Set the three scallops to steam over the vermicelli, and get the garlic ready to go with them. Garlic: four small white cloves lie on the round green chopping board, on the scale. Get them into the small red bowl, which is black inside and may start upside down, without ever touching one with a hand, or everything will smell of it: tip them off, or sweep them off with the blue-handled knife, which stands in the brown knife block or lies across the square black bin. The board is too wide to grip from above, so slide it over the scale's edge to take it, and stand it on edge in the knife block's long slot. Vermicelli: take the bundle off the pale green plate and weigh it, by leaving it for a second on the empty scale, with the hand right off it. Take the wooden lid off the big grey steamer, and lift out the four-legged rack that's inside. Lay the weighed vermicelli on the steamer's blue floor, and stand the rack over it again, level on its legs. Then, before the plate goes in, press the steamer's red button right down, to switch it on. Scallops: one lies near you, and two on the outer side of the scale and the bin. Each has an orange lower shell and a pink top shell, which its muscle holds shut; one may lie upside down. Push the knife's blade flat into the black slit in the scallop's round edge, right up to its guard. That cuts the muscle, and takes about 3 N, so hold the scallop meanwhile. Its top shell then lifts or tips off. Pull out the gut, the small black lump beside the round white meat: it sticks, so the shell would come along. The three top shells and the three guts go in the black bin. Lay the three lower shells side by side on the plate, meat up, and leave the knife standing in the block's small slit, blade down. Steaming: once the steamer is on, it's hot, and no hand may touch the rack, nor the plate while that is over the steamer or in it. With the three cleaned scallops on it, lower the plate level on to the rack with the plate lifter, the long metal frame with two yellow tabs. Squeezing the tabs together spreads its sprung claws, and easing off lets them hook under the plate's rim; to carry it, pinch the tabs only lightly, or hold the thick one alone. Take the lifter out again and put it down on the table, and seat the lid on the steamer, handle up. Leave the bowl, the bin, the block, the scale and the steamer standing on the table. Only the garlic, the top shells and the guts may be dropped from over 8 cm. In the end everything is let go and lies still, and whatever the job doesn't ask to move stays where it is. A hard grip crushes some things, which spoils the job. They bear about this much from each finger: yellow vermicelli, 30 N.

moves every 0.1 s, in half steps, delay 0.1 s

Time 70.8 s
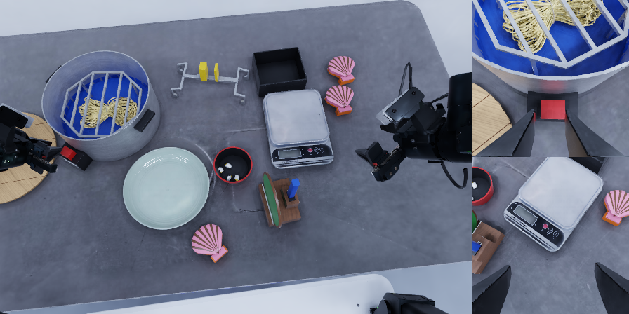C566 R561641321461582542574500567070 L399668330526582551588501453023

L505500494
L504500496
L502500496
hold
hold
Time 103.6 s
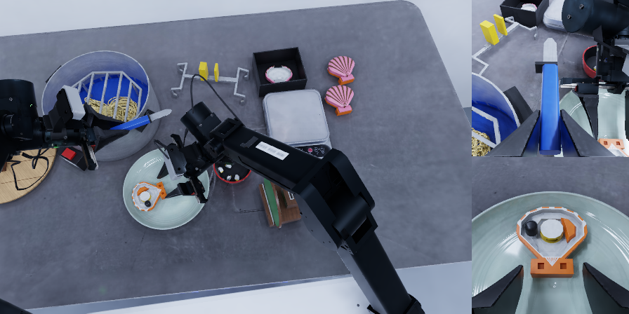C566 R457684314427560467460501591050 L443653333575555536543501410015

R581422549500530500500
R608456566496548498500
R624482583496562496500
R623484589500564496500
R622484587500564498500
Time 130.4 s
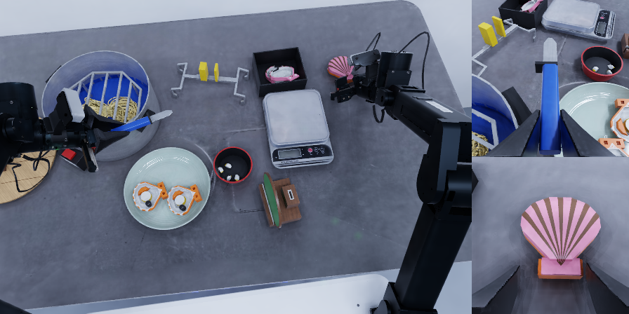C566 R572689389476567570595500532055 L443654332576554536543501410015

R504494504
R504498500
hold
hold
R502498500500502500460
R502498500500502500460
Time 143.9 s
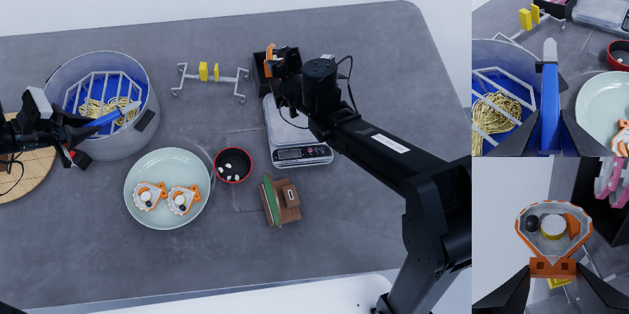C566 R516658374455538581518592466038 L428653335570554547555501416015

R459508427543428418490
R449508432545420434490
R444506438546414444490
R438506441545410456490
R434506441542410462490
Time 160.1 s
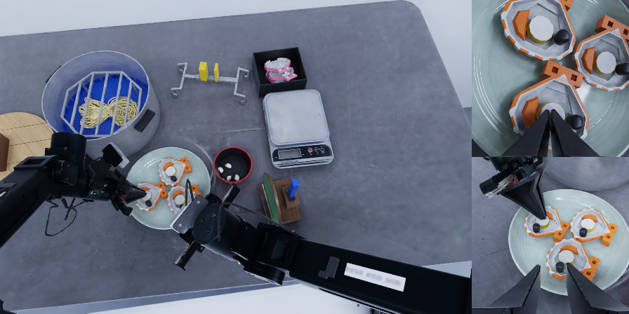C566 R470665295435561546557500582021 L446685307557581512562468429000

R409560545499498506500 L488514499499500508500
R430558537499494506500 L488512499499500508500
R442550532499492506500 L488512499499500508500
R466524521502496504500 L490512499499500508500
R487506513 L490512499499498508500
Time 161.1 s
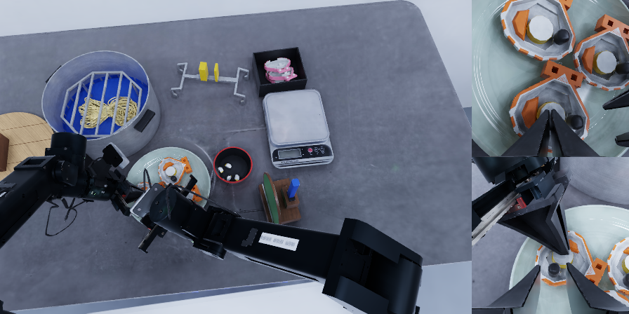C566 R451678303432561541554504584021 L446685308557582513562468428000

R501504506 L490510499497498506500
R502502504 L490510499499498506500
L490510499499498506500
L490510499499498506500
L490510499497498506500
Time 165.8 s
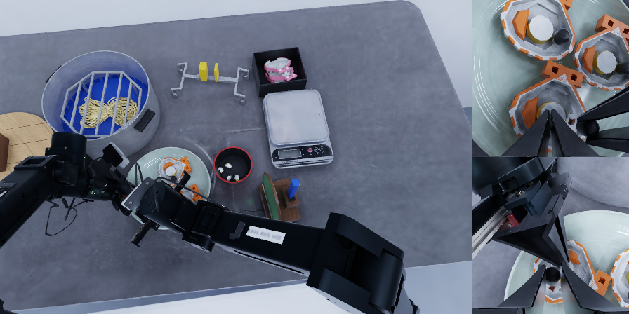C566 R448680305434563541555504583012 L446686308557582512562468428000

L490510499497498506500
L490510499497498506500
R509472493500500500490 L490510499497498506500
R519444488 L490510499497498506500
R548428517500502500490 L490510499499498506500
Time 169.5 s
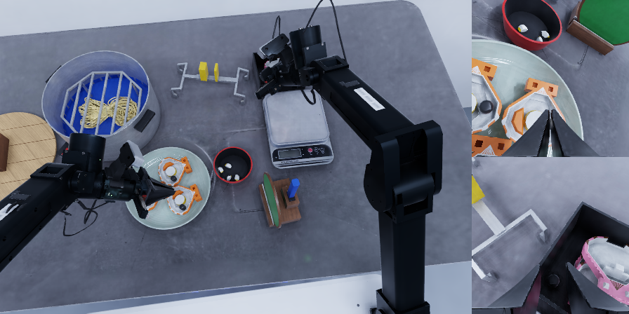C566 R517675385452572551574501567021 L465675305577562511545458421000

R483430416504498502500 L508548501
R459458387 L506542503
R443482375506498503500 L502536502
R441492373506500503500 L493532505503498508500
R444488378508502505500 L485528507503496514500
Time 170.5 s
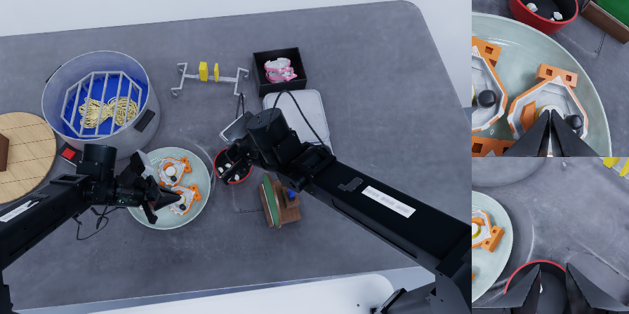C566 R497666332447568550569500573021 L467685305576564512546459421000

R448488380506504505500 L490516503499498508500
R448492384506504503500 L490514501499498508500
R445496388504504500500 L490514501499498508500
R442524438503500486500 L492514501499498508500
R437552485505496470500 L492514501499498508500
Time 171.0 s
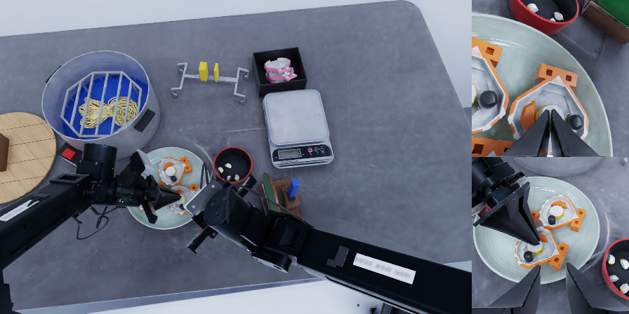C566 R480666299444566550565498576021 L466685305576564512546459421000

R452562519506496466500 L490512501499498508500
R463552524505494468500 L492512501499498508500
R482522518504498482500 L492514501499498508500
R499504510503502490500 L492514501499498508500
R505494507 L492512501499498508500
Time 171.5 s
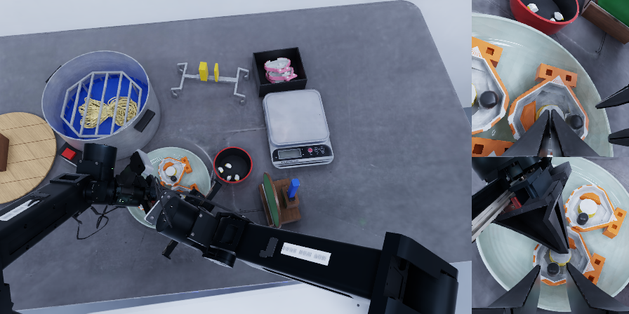C566 R469678300456576548559485579021 L466685305576564512546459421000

R505494507 L492512501499498508500
R506496505 L492514501499498508500
R506496505 L492512499499498508500
R504496504 L490512501499498508500
R502496502 L492512501499498508500
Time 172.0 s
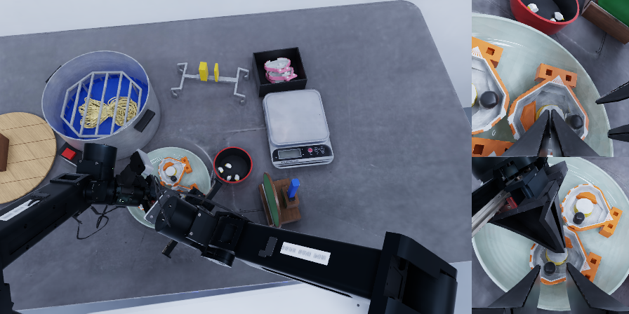C566 R469677301457576549560483578021 L466685305576564512546459421000

R500496500 L492512499499498508500
R500496500 L492512499499496508500
L492512499499496508500
L492512501497498508500
L492512501497498506500
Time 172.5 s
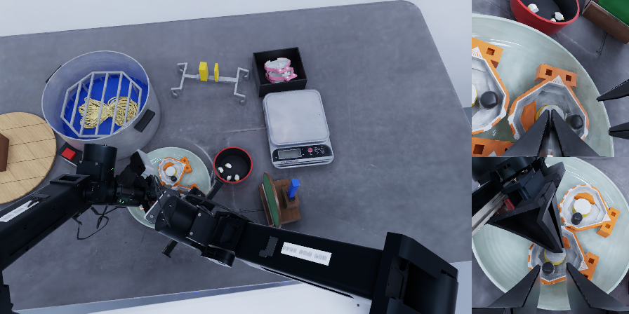C566 R470677301457576549560483578021 L466685306576564512546460421000

L492512499499498506500
L492512499499498506500
L492512499499498506500
L492512499497498506500
L492512499497498506500
R491518505497500508500 L492512499499498506500
R481536510494500515500 L492512499499498506500
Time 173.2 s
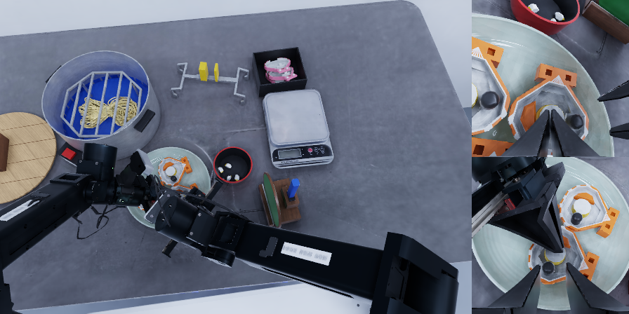C566 R469677301457575549560483578021 L466685306576564512546460421000

R485544508493498511500 L492512499499498508500
R494540501495498506500 L492512499497498508500
R496522498 L492512499497498508500
R496512498 L492512499499498508500
R496506498 L492512499499498506500
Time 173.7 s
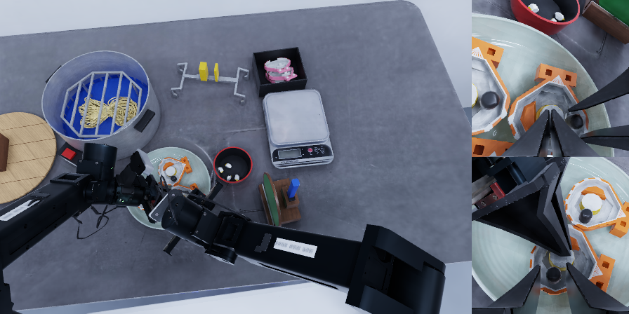C566 R468683302453574548561488578021 L466685306576564512546460421000

R498506498 L492512499499498506500
R498506498 L492512499499498506500
R498506498 L492512499499498506500
R498506498 L492512499497498508500
R500504500 L492512499497498508500
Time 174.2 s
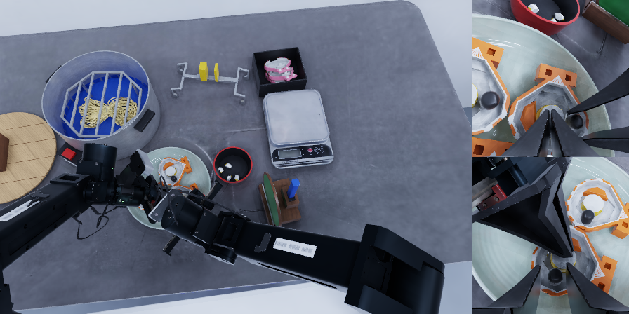C566 R468684302452574547561489579021 L466685306576564512546460421000

L492512499497498508500
L492512499499498506500
L492512499499498506500
L492512499499498506500
L492512499499498506500
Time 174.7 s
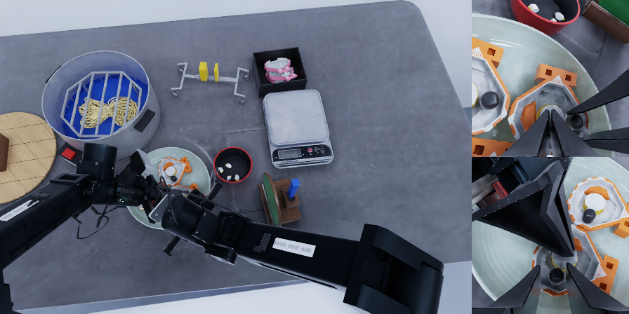C566 R468684302452574547561489579021 L466685306576564512546460421000

L492512499499498506500
R500500500500500500487 L492512499497498508500
R500500500500500500487 L492512499497498508500
R498502498500500500493 L492512499497498508500
R498500496 L492512499499498506500
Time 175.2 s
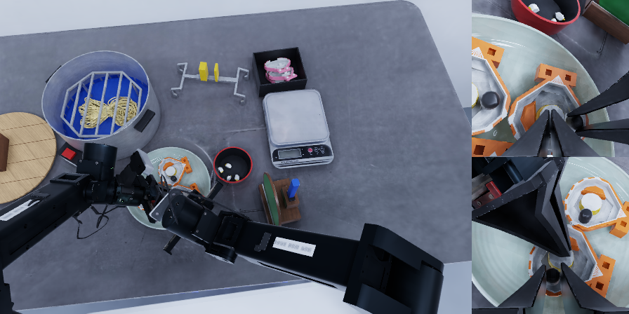C566 R468684303453574548561489578012 L466685306576564512547460421000

L492512499499498506500
L492512499499498506500
R498496502500500500506 L492512499497498506500
R497490506 L492512499497498506500
R497482506 L492512497499498506500
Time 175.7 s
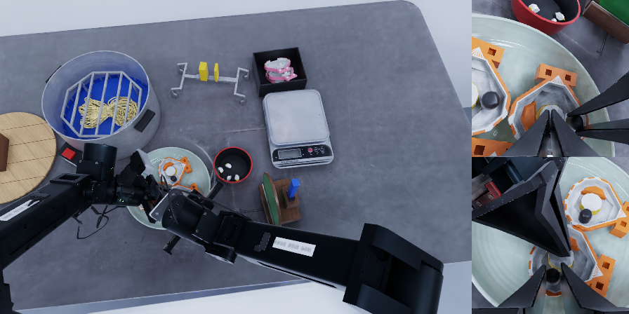C566 R468684303453574548561489578012 L466685306576564512547460421000

R494476501 L492512497499498506500
R492468501 L492512497497498506500
R492460503 L492512497497498508500
R494470503 L492512497497498508500
R500486502 L492512499497498506500
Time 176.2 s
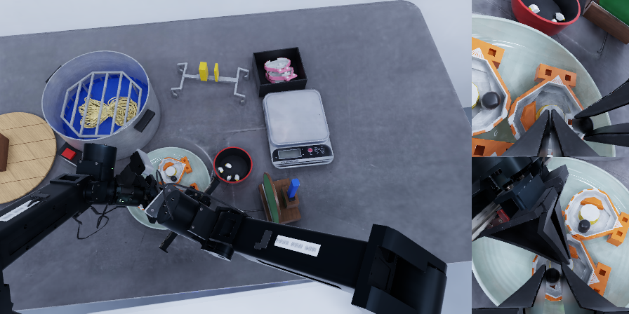C566 R466680303452574547561490579012 L466685306576564513546461421000

R504494502 L492512499497498506500
R502494502 L492512499497498506500
R502494502 L492512497497498506500
R502494502 L492512497497498506500
R500494502 L492512497497498506500
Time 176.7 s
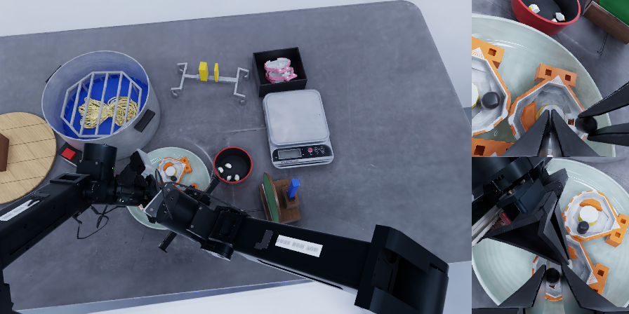C566 R467679303452575547561490579012 L466685306576564512546460421000

L492512497497498506500
L492512497497498506500
L492512497497498506500
L492512497497498506500
L494512497497498506500
L492512497497498506500
R507472493500500500490 L492512497497498506500
R513446487 L492512497497498506500
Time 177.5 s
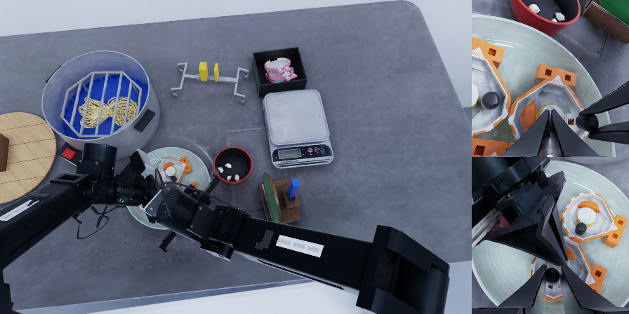C566 R467678303453574547561489578012 L466685306576564512546460421000

R535426516500502502490 L492512497497498506500
R555428548498504502490 L492512497497498506500
R572462598496506502490 L503500494498500498500
R576492624496506504490 L511490491497504490500
R576512637496506504490 L517478488498506482500
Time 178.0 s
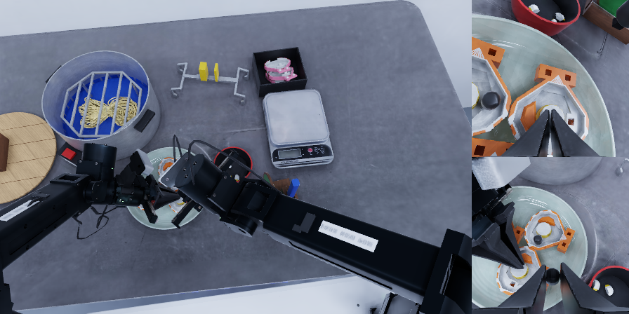C566 R478664315453573549565491576012 L466685306576564513546460421000

R568512638497504506490 L526466485497508476500
R564508637499502508490 L528450485497508474500
R564506639499502508490 L530434487497510474500
R566508640497502506490 L512430515498494478500
R566510638497502506490 L494436538500480484500
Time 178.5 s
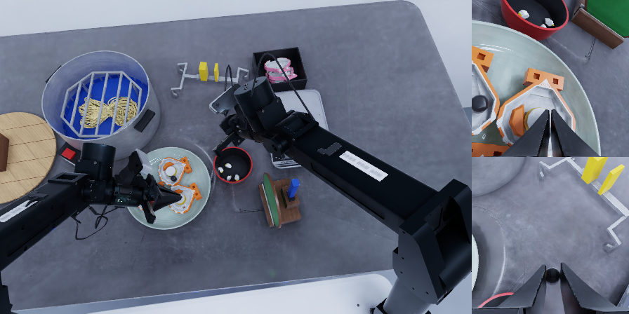C566 R496665350454572552571494570012 L467681305579560511544456421000

R568514634495502506490 L476454560497466488500
R570516634495502506490 L466466573497460492500
R567520626495502506490 L469474569497464492500
R562524617493502505490 L475476562499468492500
R533548568494500503490 L494476534499484490500
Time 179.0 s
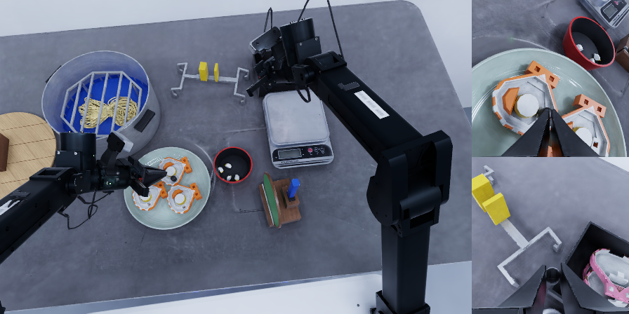C566 R514666384454570555575497566012 L458678319571563532566456439000

R512572523494498503490 L509472513501496488500
R492556499496496502490 L518472502503504486500
R488528499 L518474500503506486500
R494506501 L518472498503508486500
R496506502 L518474498503508486500
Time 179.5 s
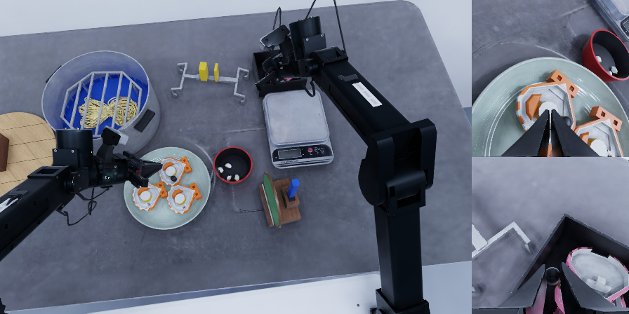C566 R518675390455571554576499565012 L456678322568564536571456445000

R496508500 L517476496503506486500
R494506499 L512484497503504490500
R496506500 L508490499503504494500
R498506500 L504496498
R498504500
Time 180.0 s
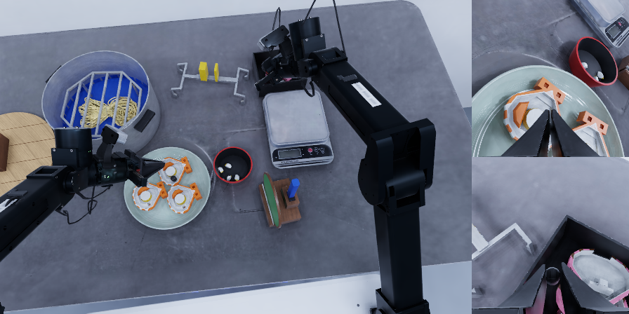C566 R517675390454571553575500566012 L458675322573559535567453442000

hold
hold
hold
R500500500500500502514
R500500500500500500510
R505472492500500500507 L504516502
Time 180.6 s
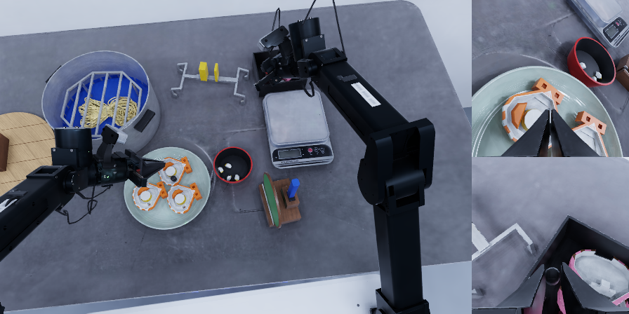C566 R517675390453571553575500566017 L459675322573559535566453441000

R514446485 L508532503
R490434443500496502500 L510542503
R465436408504492502500 L512544505
R436466381504486504500 L506536505500496502500
R419488373504486504500 L500532504498496504500
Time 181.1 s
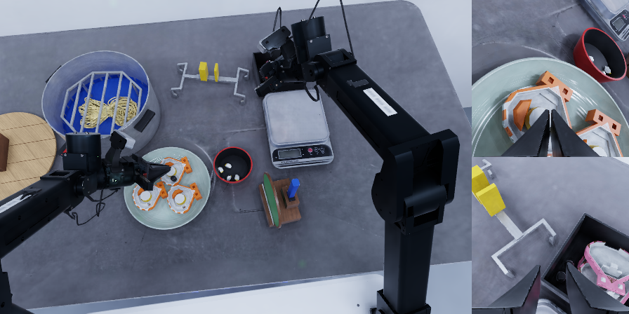C566 R514666378451571551572500569021 L461683322574559534565452441000

R423496375504488504500 L490526501495492508500
R424494377506490505500 L485528494491492511500
R424490379508490505500 L485524494491492511500
R426492380506490505500 L486522495491492511500
R426492378506492505500 L486520497493494509500
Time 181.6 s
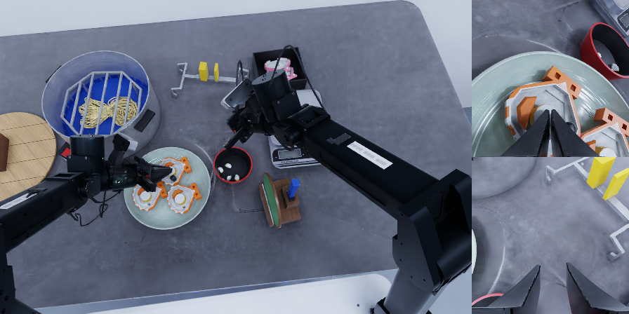C566 R494667346443569545562500579021 L461685322573559534566452442000

R426494378505492507500 L486520497493494509500
R424494381506492505500 L488522495493494509500
R423496385506490505500 L488522495493494509500
R426524434511490495500 L488520497495494510500
R426550480513488487500 L488520497495494508500
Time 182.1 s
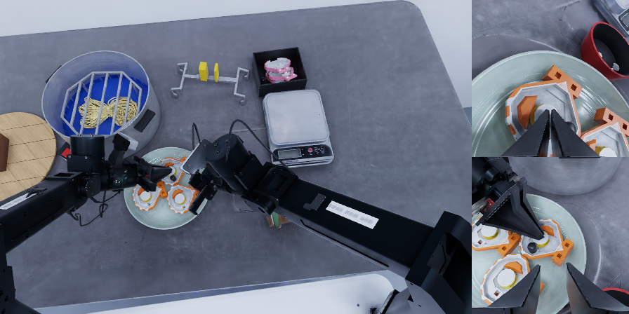C566 R474668316436566539551499586021 L460685322572560534567453442000

R441560522516490482500 L488518497495494508500
R454552531516490484500 L488518497493494507500
R477522524511496491500 L488518497493494507500
R493504511506500497500 L488518497493494507500
R499492506 L488518497495494508500
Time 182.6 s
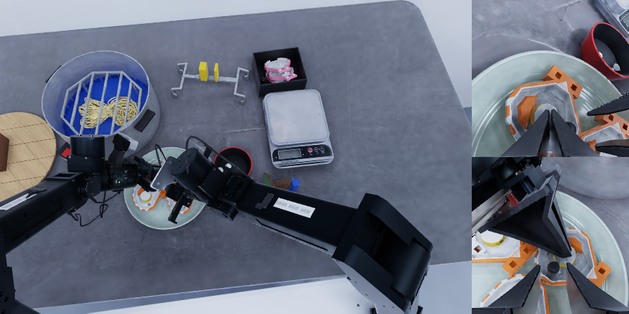C566 R463680318440570539543487589021 L460685322572560534567453443000

R502494504 L488518497495496508500
R504494504 L488518497495496508500
R502496504 L490518497495496508500
R502496502 L490518497495496508500
R502496502 L488518497495496508500
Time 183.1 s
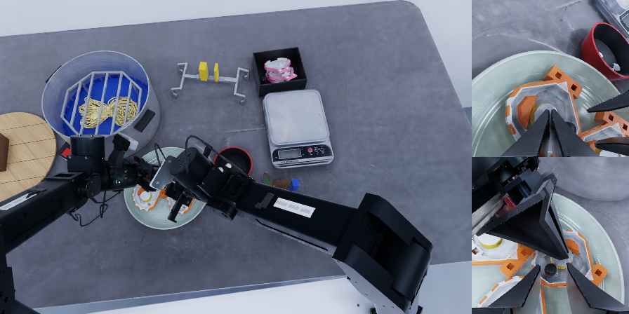C566 R463679319440570540544486589021 L460685322572560534567453443000

R500496500 L488518497495496508500
L490518497495496508500
L490518497495496508500
L488518497495496508500
L488518497495496508500
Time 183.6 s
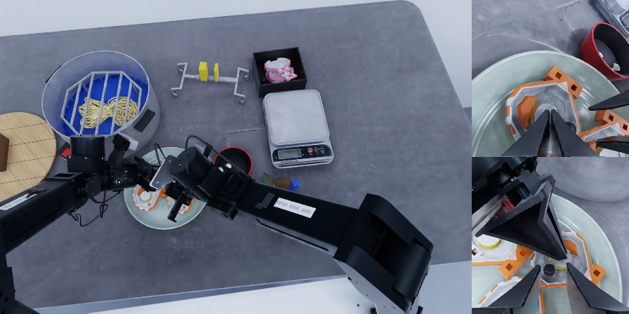C566 R463679319440569541544486589021 L460685322572560534567453443000

L490518497495496508500
R492514503494500497500 L490518497495496508500
R481530508488502495500 L488518497495496508500
R485538505490502495500 L488518497495496508500
R498542498492500497500 L490518497495496508500
R502524498 L490518497495496508500
R498514498 L488518497495496508500
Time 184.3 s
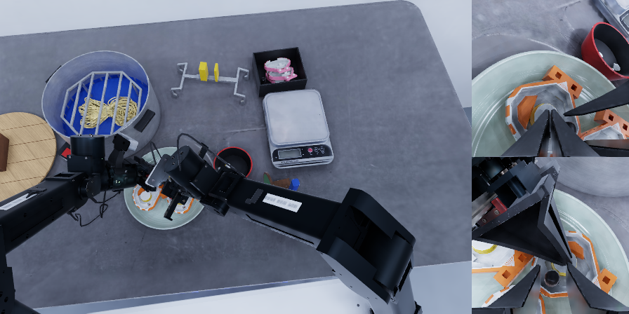C566 R461684320442572539544488589021 L460685322572560534567453443000

R498506498 L488518497495496508500
R500508498 L488518497495496508500
R500508498 L490518497495496508500
R500508498 L490518497495496508500
R500506500 L488518497495496508500
R500504500 L488518497495496508500
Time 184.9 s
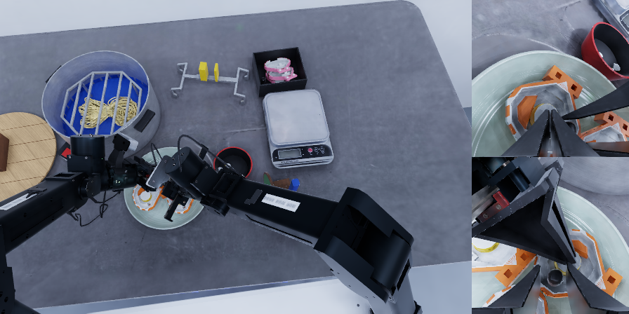C566 R460684320442572538544488589021 L460685322572560534567453443000

L490518497495496508500
L490518497495496508500
L488518497495496508500
L488518497495496508500
L488518497495496508500
R500500500500500500487 L490518497495496508500
R500500500500500500487 L490518497495496508500
R500500498498500500493 L490518497495496508500
